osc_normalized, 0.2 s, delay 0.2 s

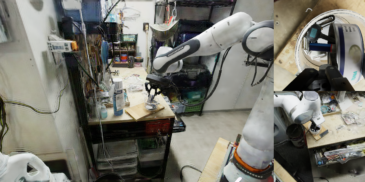R 589 -30 113, 16 12 -98, 86 47 19, 34. Camera 87 641 560, 62 -65 -44, -72 -70 1

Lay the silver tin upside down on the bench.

[-0.027, -0.021, 0.024, 0.125, -0.137, 0.025, 1.00]
